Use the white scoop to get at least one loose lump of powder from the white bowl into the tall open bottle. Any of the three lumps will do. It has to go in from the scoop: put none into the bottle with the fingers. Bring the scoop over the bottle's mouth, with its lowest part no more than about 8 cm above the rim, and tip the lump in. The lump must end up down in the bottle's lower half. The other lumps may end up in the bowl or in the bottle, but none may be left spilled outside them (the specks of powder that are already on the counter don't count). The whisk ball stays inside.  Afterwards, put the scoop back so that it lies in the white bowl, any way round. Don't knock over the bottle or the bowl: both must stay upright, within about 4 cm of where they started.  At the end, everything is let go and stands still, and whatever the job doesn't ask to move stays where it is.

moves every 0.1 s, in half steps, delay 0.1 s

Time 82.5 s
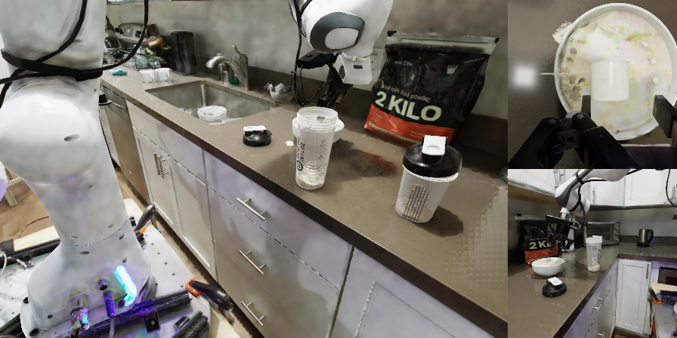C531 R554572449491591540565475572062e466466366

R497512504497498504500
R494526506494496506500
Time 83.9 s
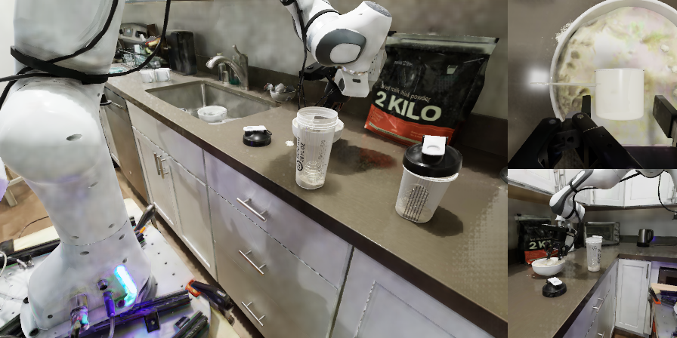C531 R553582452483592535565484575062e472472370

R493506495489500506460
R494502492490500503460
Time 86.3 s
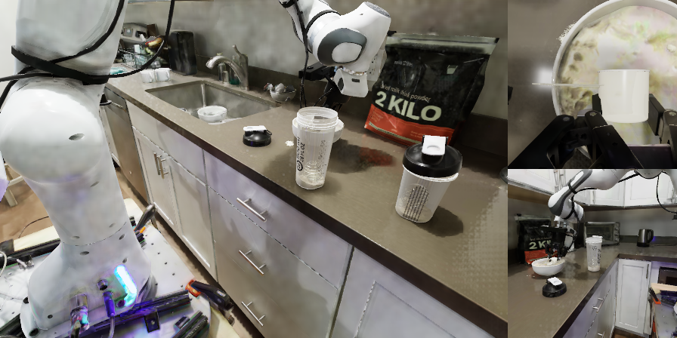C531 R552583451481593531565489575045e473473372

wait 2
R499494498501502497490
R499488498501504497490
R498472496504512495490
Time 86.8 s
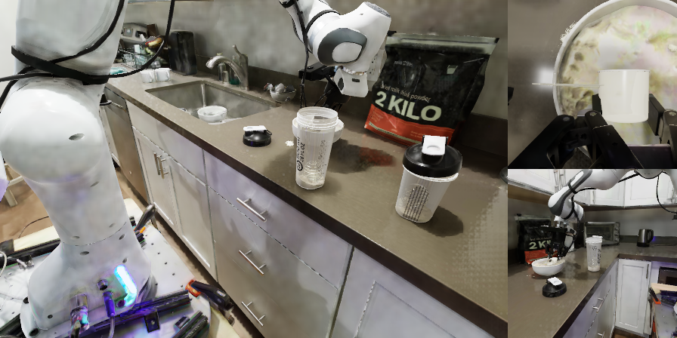C531 R552583451481593531566489575045e473473372

R495456496507518492490
R493448495509528491490
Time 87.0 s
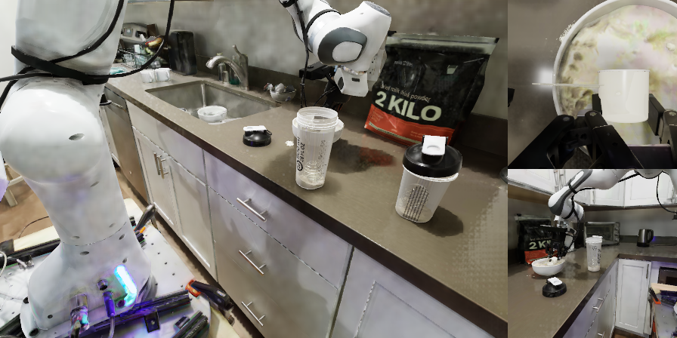C531 R552582451481593531567489573045e472472371

R491448496509536491490
R487464498506552494490
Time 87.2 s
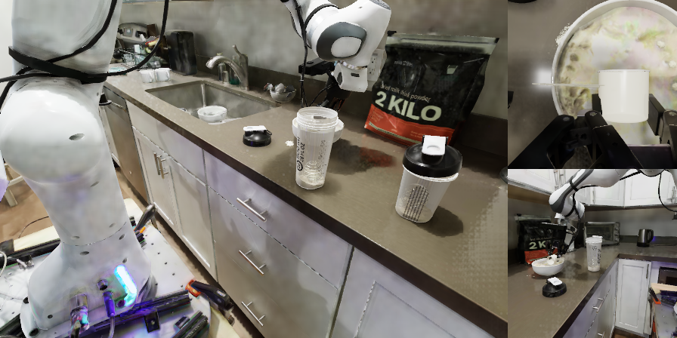C531 R553578451486593533572487568045e470470370

R489478501504564498490
R488492504501574502490
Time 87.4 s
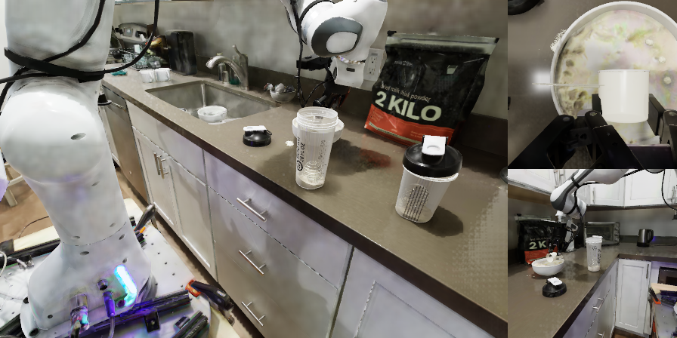C531 R553576451489593534579487560045e468468369

R490498507500580504490
R491500509498582505490
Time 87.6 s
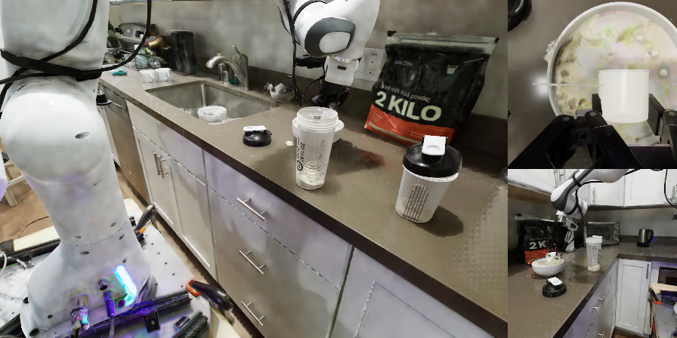C531 R553576452494594535588489545045e465467369

R493500508498582505490
R496498509498582505490
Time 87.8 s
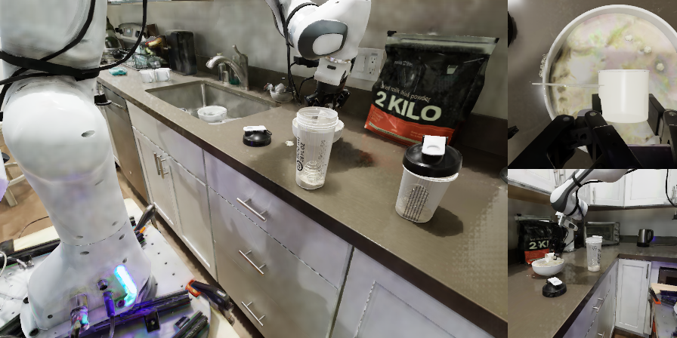C531 R552577453500594534597493522045e463466370

R497496508498582505490
R498496510497582504490
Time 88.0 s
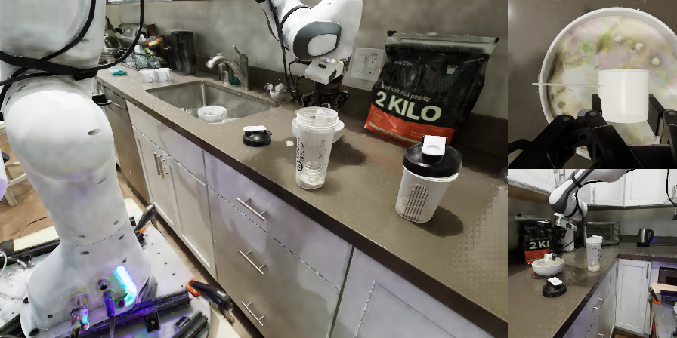C531 R552577454504595532600495501045e462466371

R498494513497580504490
R499498514499568503490
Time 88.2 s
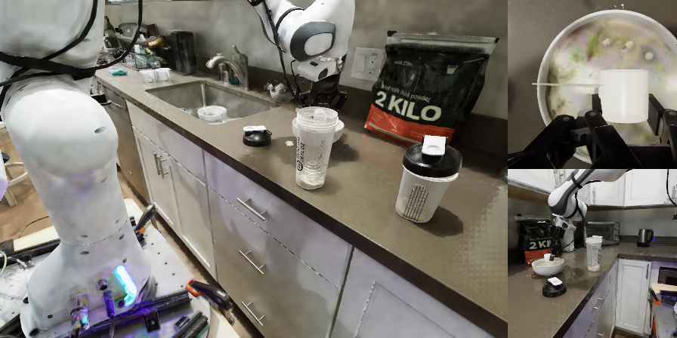C531 R552577455508596528598497481045e461466373

R499502516501558502490
R506512515502538499490
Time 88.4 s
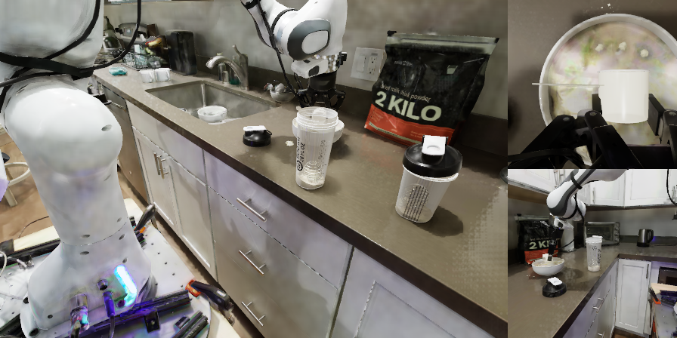C531 R551577456510596526595498469045e460466373

R512520514503522496490
R515526515503510496490
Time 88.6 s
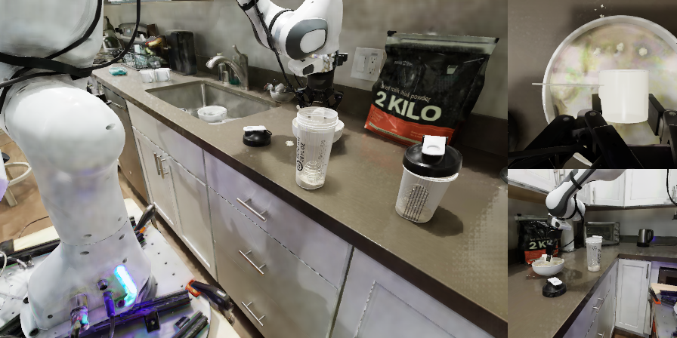C531 R551578457511596524592499461045e459466374

R518528517504506495490
R518522517503504494490
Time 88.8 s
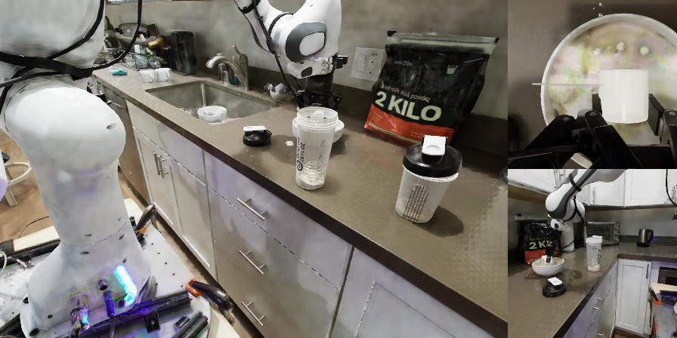C531 R551580457511597523591499458045e460467376

R517516520503502494490
R515508519506502494490
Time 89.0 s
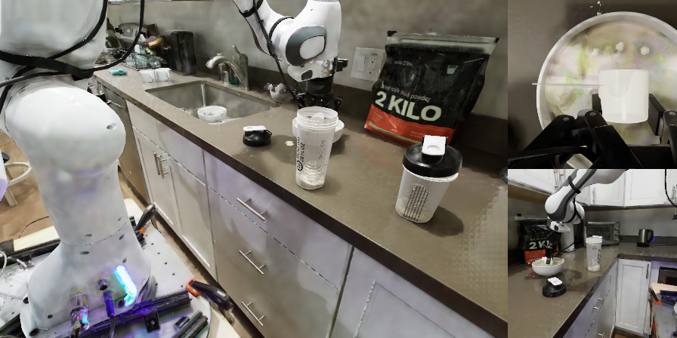C531 R551581457512597523591499458045e461468376

R513508516504502495490
R511506512504502495490
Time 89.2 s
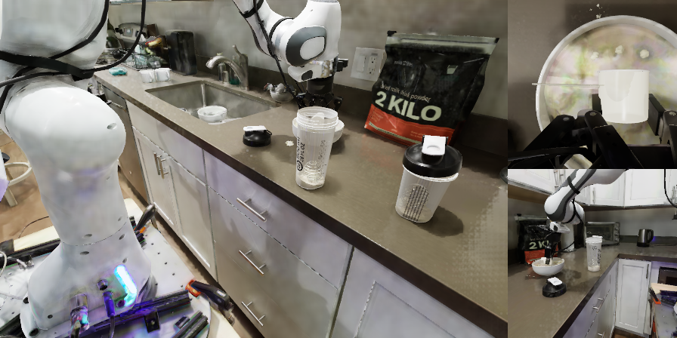C531 R552581458512597523591499458045e461468377

R509506513504502495490
R509506513504500495490
R509506513504500495490
R509506513504500495490
R508506511504500495490
R508506511504500495490
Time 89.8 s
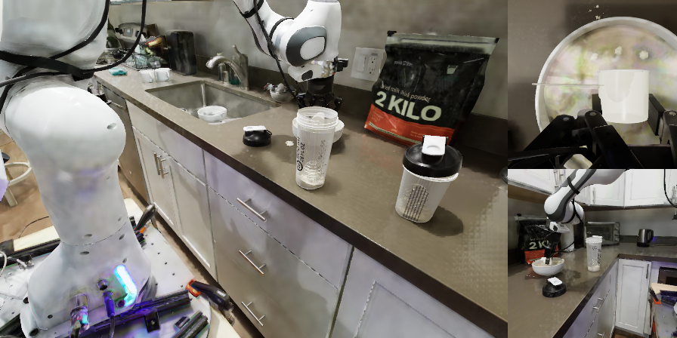C531 R552582458512596523591499458045e461468377

R507506510
R505506509
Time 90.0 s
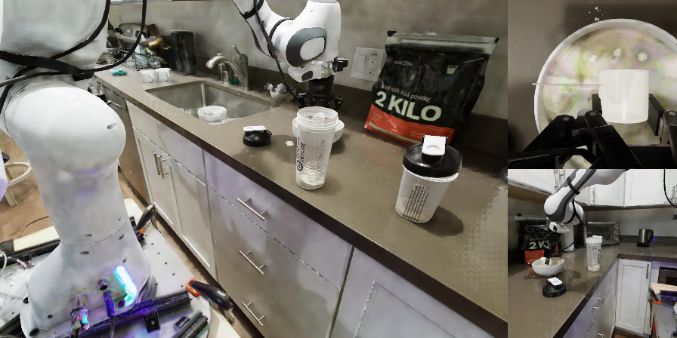C531 R552582458513596524591498458045e461468377

R505506509
R504506507
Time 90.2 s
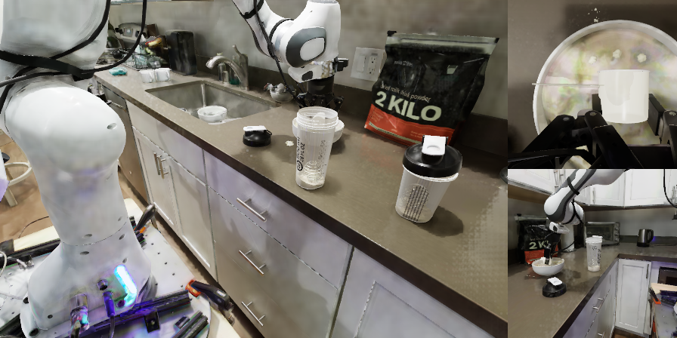C531 R553582459513596524591498458045e461468377

R501506506
R501506506
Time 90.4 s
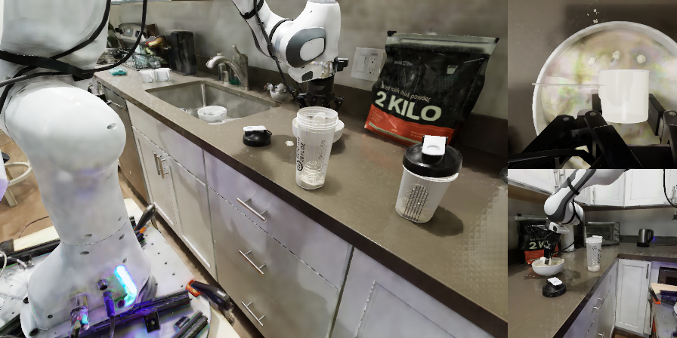C531 R553582459514596524591498458045e461468377

R501506506
R501506506
R501506506
R501506506
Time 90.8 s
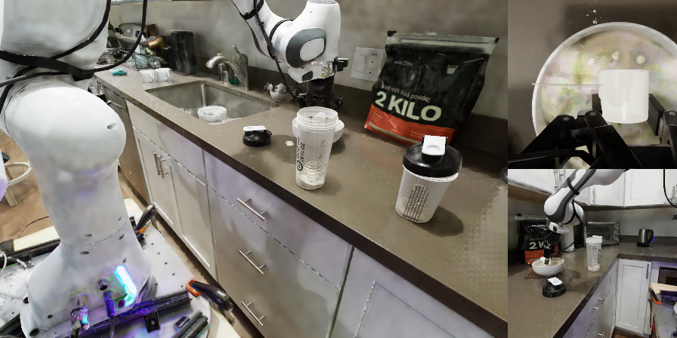C531 R553582459514596524590497457045e461468377

R498506505
R497506504
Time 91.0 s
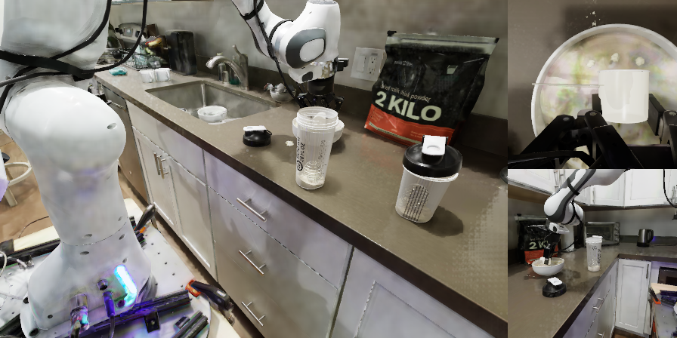C531 R553582459514596525590497457045e461469377

R496506502
R496506502
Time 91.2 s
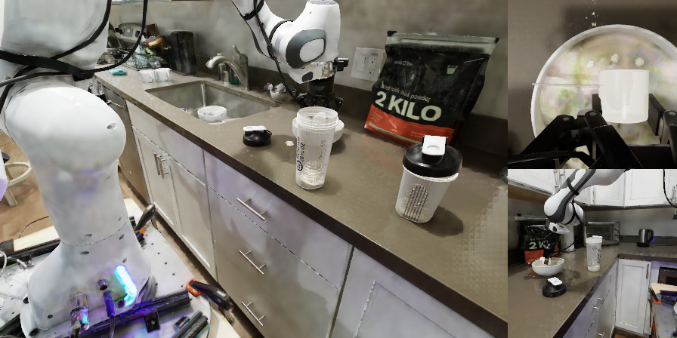C531 R553582459515596525590497457045e461469377

R496506502
R496506502
R496504502
R496504502
R496504502
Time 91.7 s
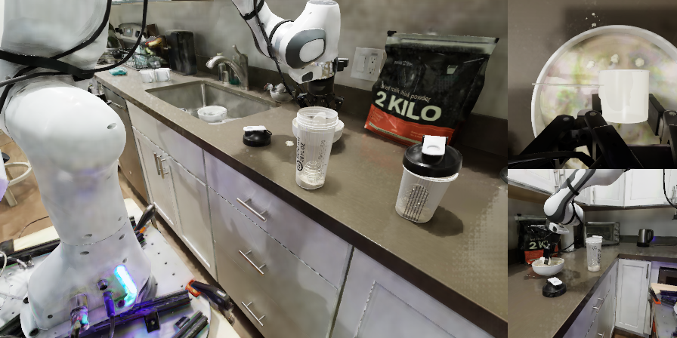C531 R554582459515596525590498457045e461469377

R496506505
R496508509
R498508517
R500510522
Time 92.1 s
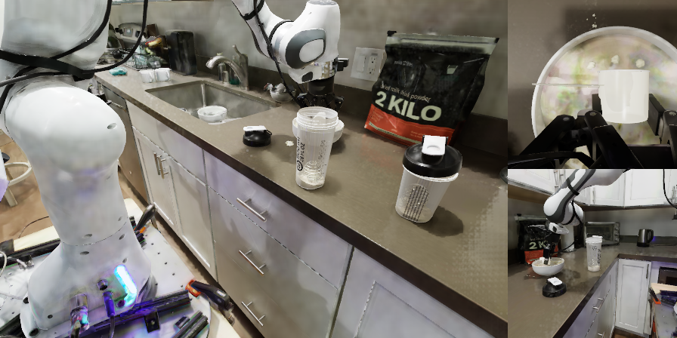C531 R554582460515596525590497457045e461469377

R505510527
R509510529
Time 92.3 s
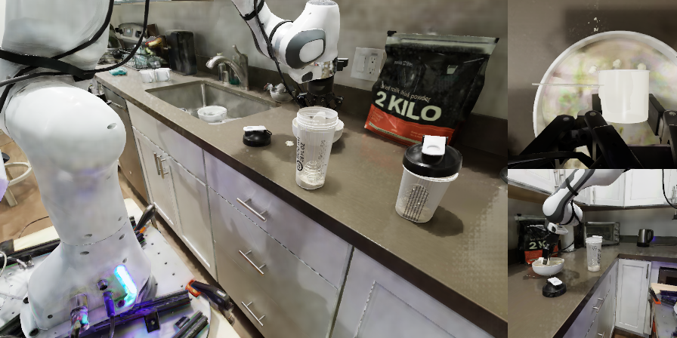C531 R554582461515596526591497458045e462469378

R509508529
R510508528
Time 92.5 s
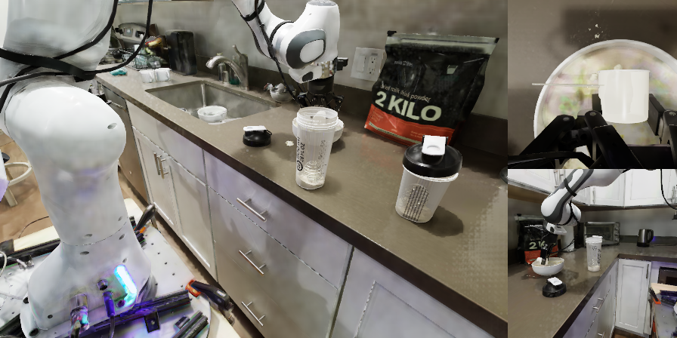C531 R555582463515595526591497458045e462470379

R510508527
R510506527
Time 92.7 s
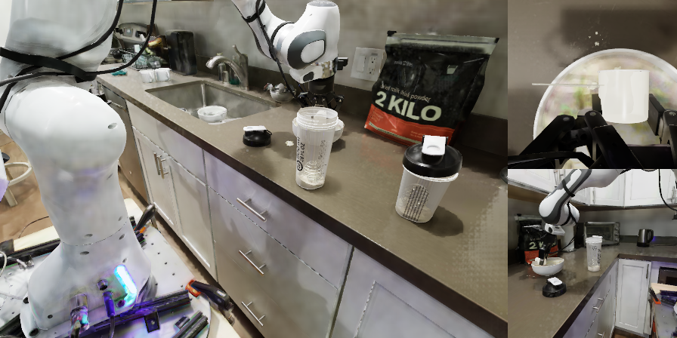C531 R556582466516595526591496459045e463472381

R507506526498502505490
R506506524498502505490e503520528
